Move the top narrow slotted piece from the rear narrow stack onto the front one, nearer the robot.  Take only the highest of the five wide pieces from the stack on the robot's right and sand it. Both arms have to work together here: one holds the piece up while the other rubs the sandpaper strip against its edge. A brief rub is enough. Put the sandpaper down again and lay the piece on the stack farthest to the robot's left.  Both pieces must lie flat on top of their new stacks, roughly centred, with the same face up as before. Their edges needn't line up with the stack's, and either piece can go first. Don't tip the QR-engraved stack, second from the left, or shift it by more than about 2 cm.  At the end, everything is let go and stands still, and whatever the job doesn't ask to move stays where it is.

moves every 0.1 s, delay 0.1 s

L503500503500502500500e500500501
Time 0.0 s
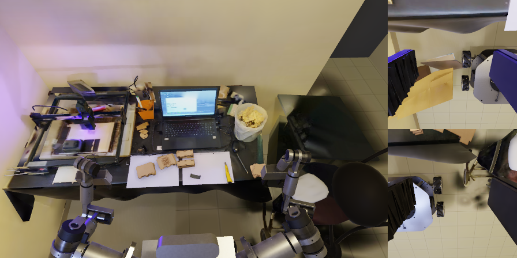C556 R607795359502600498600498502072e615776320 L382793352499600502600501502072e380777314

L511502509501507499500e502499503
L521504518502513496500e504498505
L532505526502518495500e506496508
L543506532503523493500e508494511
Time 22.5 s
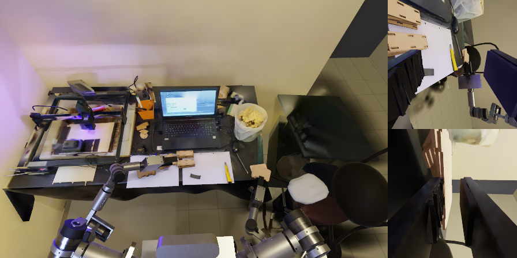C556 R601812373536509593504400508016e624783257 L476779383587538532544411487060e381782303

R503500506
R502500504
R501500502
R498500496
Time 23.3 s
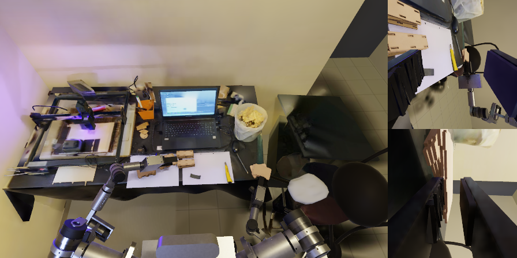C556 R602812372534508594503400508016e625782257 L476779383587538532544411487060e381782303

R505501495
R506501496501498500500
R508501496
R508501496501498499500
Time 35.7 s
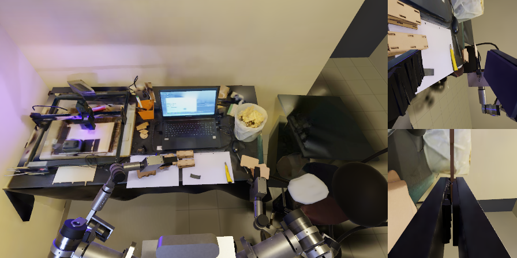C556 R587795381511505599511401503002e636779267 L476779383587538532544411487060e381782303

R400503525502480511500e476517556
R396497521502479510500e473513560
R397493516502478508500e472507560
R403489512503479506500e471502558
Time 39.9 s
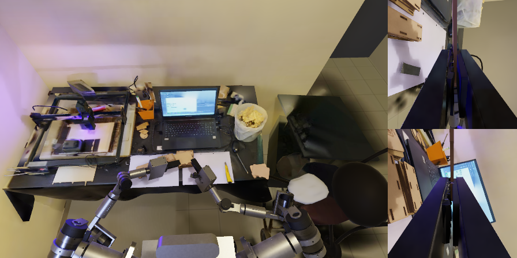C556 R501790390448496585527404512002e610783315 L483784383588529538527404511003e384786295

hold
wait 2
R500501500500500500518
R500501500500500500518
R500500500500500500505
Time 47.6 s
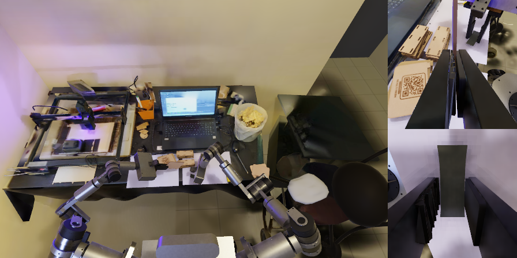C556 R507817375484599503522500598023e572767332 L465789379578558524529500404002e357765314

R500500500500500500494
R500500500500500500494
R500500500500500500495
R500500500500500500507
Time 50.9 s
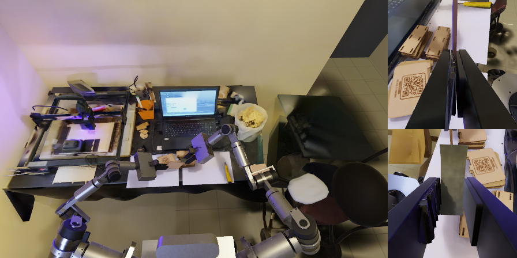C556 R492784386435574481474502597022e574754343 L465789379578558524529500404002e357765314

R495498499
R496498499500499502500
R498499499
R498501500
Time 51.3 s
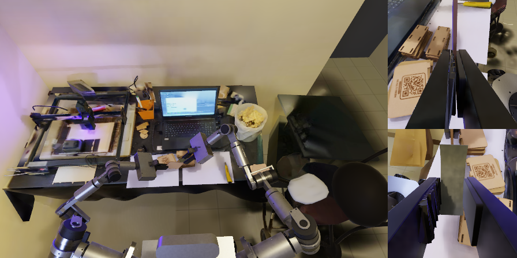C556 R490783386433572480472501596022e573754343 L465789379578558524529500404002e357765314

R497501500e494499498
R497501499
R497501499500499501500
R498501499
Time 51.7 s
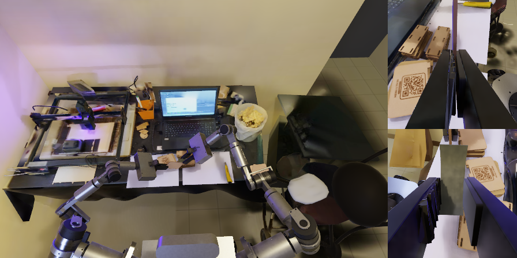C556 R489784386433571480472501596022e572754343 L465789379578559524529500404002e357765314

R498501499
R498501499
R498501499
R498501500500499501500
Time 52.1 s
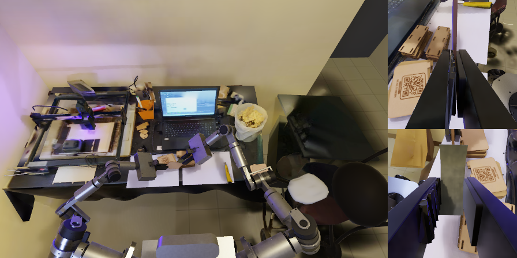C556 R488784385433571479471501596022e571754343 L465789379578559524529500404002e357765314

R498500500
R498501499
R498501499
R498501499
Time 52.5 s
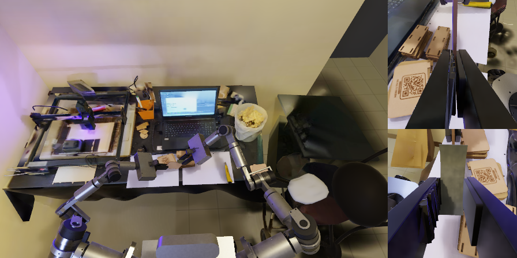C556 R487785385432570479471501596022e571754342 L465789379578559524529500404002e357765314

R498501500500499501500
hold
hold
hold
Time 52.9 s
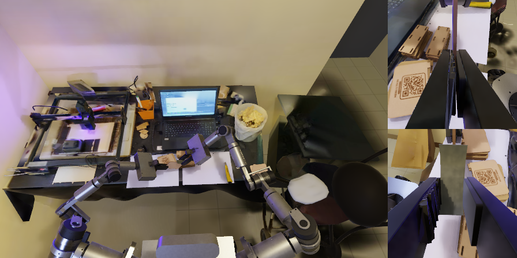C556 R487785385432570478470500595022e571754342 L465789379578559524529500404002e357765314

hold
R499500500
R499501499
R499502499
R499502500
R499502500
R499502499
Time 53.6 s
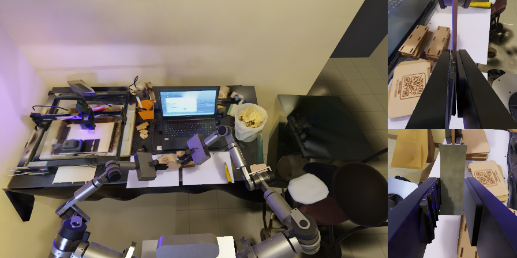C556 R486785385432570478470500595022e570754342 L465789379577559524529500404002e357765314

R498502499
R499502500
R499502500
R500500500
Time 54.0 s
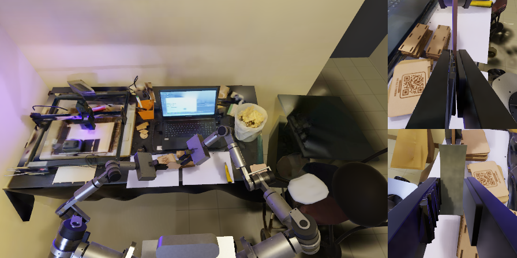C556 R485786385431569478470500595022e570754342 L465789379577559524530500404002e357765314

R500500500
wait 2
R497498499
R493495498
R488491497
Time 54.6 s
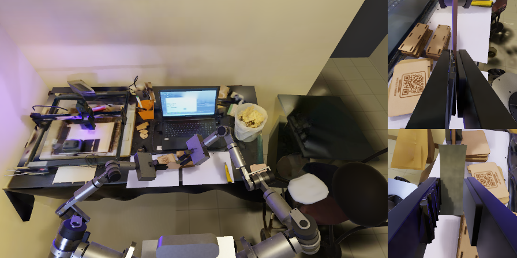C556 R484785385431569478470500595022e570753342 L465789379577559524530500404002e357765314

R484488496
R486490496
R490493497
R498500499
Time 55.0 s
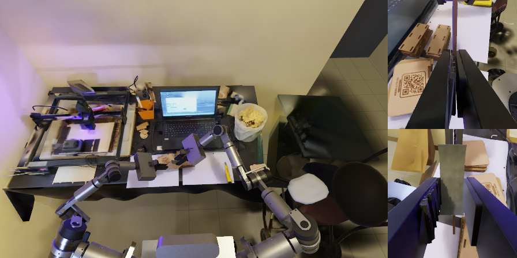C556 R479781383431569478470500595022e567751342 L465789379577559524530500404002e357765314

R505505501
R509508503
R511509503
R512509503
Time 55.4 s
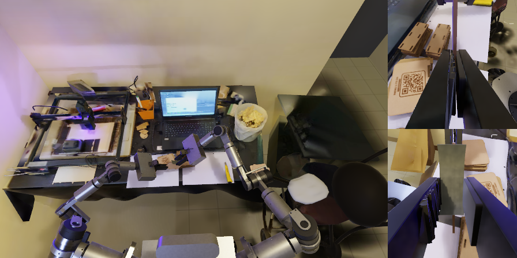C556 R480783383431569478470500595021e567752342 L465790379577559524530500405002e356765314

R510508503
R508507502
R501502500
R494497498
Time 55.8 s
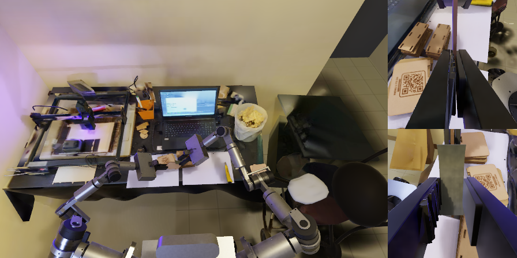C556 R484786385431569479470499595021e569753342 L465790379577559524530500405002e356765314

R488492497
R484488496
R487489496
R491492497
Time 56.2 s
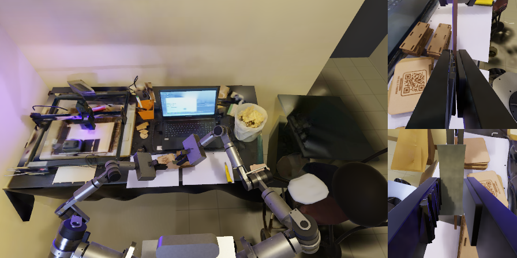C556 R480783383431569478470500595021e567752342 L464790379577559524530500405002e356765314

R499499500
R505505502
R508509502
R510509502
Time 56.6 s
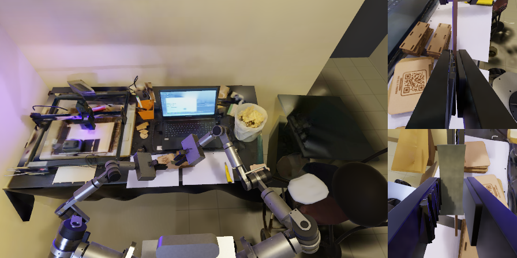C556 R479782383431569478470500595021e566752342 L464790379577559524530500405002e356765314

R510508503
R507506502
R506505502
R507506502
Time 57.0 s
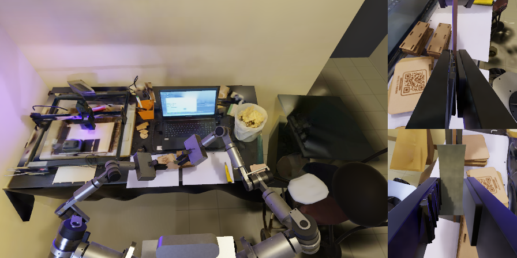C556 R482785384431569479470499595021e569753342 L464790379577559524530500405002e356764314

R505505501
R498499499
R493495498
R489492497
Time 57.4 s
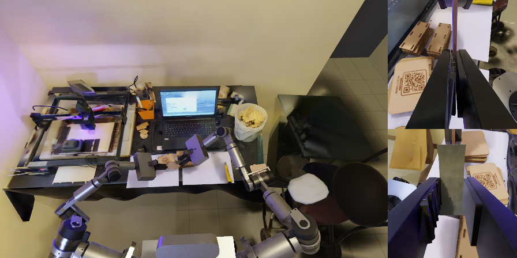C556 R483786385431569479470499595021e569754342 L464790379577559524530500405002e356764314

R485489496
R487490497
R490492497
R495496498
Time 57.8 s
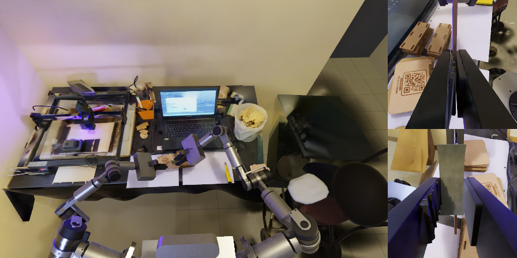C556 R478782383431569478470500595021e566751342 L464790379577559524530500405002e356764314

hold
hold
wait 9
R505498501
R511496503
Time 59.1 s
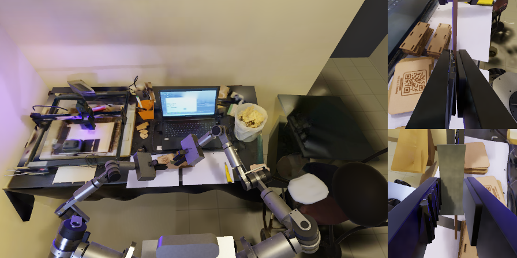C556 R478781382431569478470500595021e566751342 L464790379577559524530500405002e356764314

R512495504
R513499504500501499500
R513502504500502497500
R513504504500503496500
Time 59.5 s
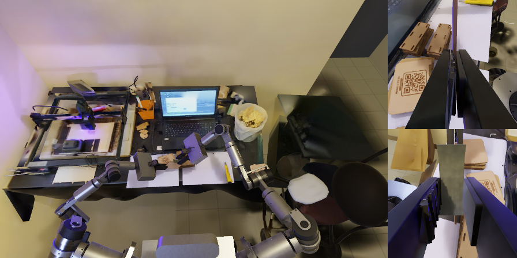C556 R482780384432570479470500596021e568752343 L464790379577559524530500405002e356764314

R514504504500503497500
R514504504500503497500
R513503504500503497500
R513505504500503496500
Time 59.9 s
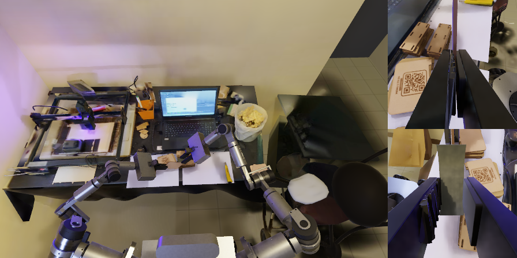C556 R488782386435573482475501597021e570753343 L464790379577559524530500405002e356764314

R513506504500503496500
R512506503500503496500
R513507503500504495500
R513507503500504495500
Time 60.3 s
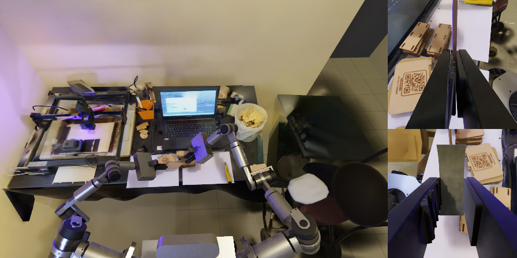C556 R493784387439578485480503598021e572754343 L464790379577559524530500405002e356764314

R512507503500503496500
R510508501500504495500
R510510499500505494500e498507494
R510511498501504494500e497508493
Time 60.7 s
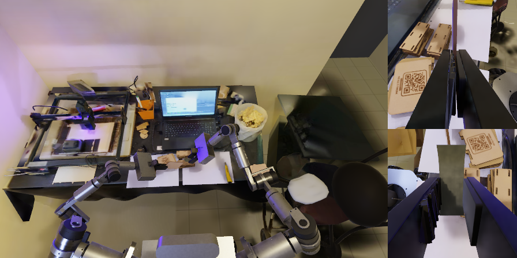C556 R498788388444582489486503599021e574756342 L464790379577559524530500405002e356764314

R509511498500505495500
R507508498500504496500
R505509496500503495500
R503511495500504494500
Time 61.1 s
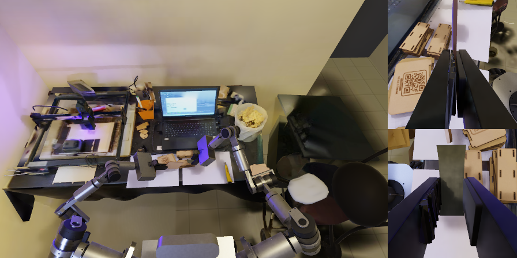C556 R502792388450586493493504600021e574759340 L464790379577559524530500405002e356764314

R503512494500505494500
R504512493500505494500
R503510495500503496500
R502510495500503496500
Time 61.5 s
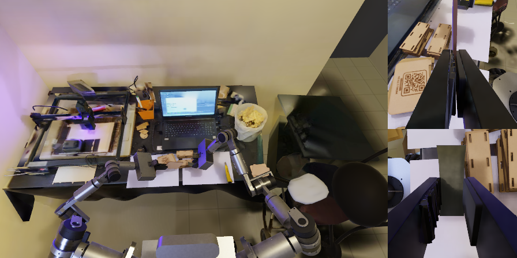C556 R503797385457590496500504600021e573761338 L464790379577559524530500405002e356764314

R502511493500504495500
R502512492500504494500
R502512492500504494500
R501511493500504495500
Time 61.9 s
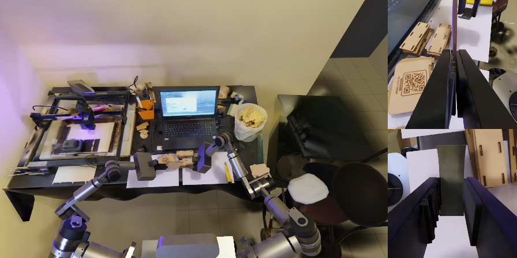C556 R505801383464593499506503600021e572763335 L464790379577559524530500405002e356764314

R501511494500504495500
R502511493500504495500
R502512492500504495500
R502512492500504494500
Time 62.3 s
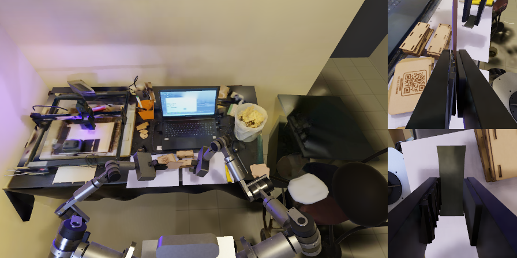C556 R505806380472596501513502599021e571765333 L464790379577559524530500405002e356764314

R501511493500504495500
R501511494500503496500
R501512494500503496500
R501513495500503496500
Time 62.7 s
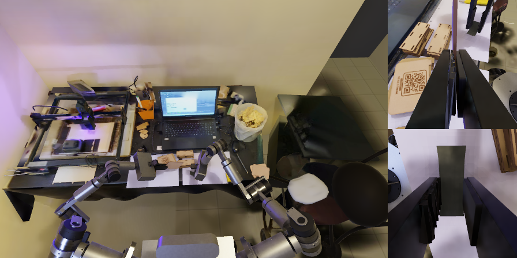C556 R506811377479598503518501598021e569766331 L464790379577559524530500405002e356764314

R501511495500503496500
R501510497
R500510499e506502501
R500506500500500500516e506501503
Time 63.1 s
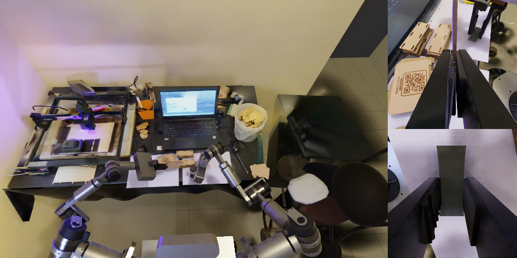C556 R506816375483599503521500598021e568768329 L464790379577559524530500405002e356764314

R501502501500500500516
hold
hold
hold
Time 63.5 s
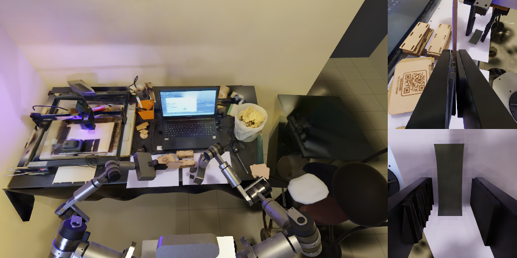C556 R506817375483599503521500598037e570768330 L464790379577559524530500405002e356764314

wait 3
R500490500
R501479500
R509468500
R518462500
R517470501
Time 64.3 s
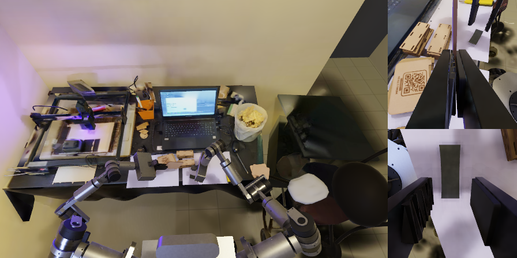C556 R509807375484599503521500598037e570766332 L464790379577559524530500405002e356764314

R513479500
R507490500
R502498501
hold
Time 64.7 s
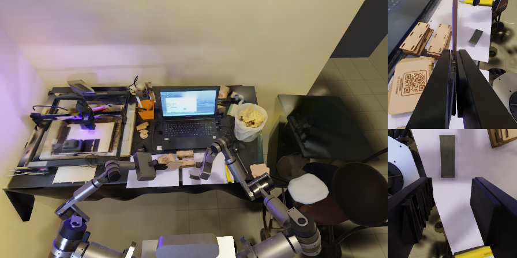C556 R514800375484599503521500598037e572764334 L464790379577559524530500405002e356765314

hold
L504500496498499498500e502503497
L511500487491496491500e504513486
L518498478483492481500e507525470
L519496475476487473500e511534453
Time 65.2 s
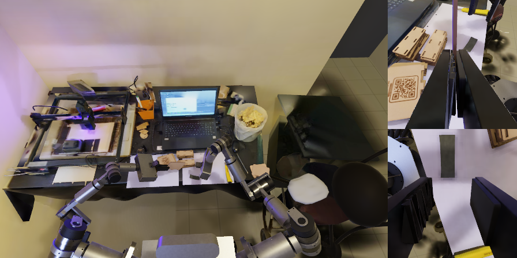C556 R514800375484599503521500598037e572764334 L468788376582552523533490406002e358769309

L513494479469481468500e514537437
L499494487465476465500e518534425
L480499498464472464500e521527415
L460509508463468465500e524517411
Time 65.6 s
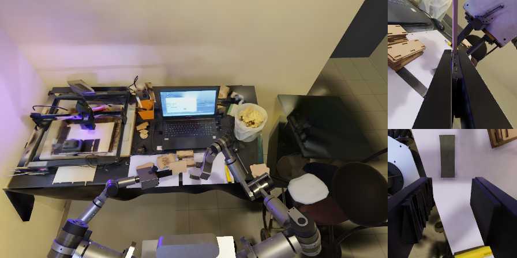C556 R514800375484599503521500598037e572764334 L471785370592518535538434435000e366782283

L444521511464465468500e526506412
L434530508468466473500e527497420
L433535501474470479500e525491433
L443532497481476485500e520489450
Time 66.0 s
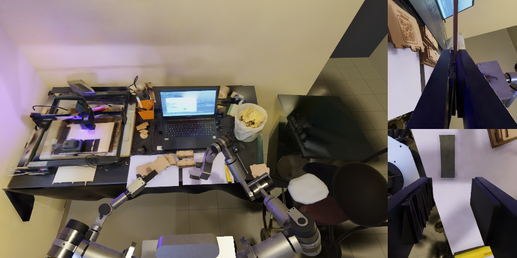C556 R514800375484599503521500598037e572764334 L447794373569504572517402490002e377785251

L464521495488485491500e512492471
L486508497495494496500e505496488
L498502499
hold
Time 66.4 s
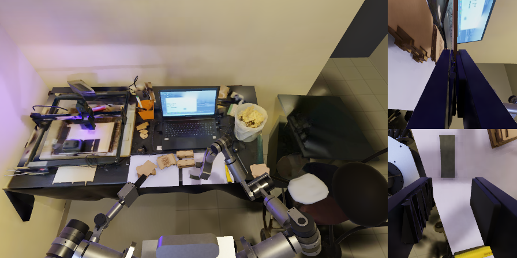C556 R514800375484599503521500598037e572764334 L434801371555508583504400506002e383782238

hold
hold
L498506500501496500500
L497511500502493500500
L497513500501491498500e515499493
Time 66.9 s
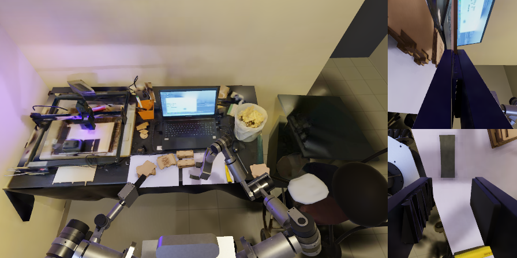C556 R514800375484599503521500598037e572764334 L434802371552507585505400505001e385782237

L498514500501493498500e502499498
L500516499500496499500
L498511500500496499500
L499509500
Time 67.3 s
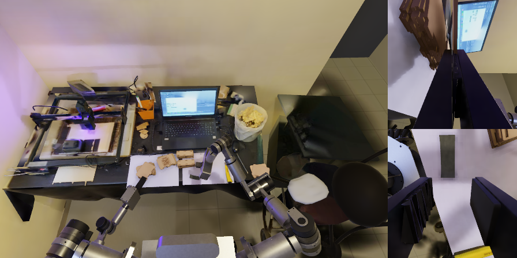C556 R514800375484599503521500598037e572764334 L433808371543505590503400503001e390782236

L500509500
L500506500500500500516
L500502500500500500516
L500500500500500500505
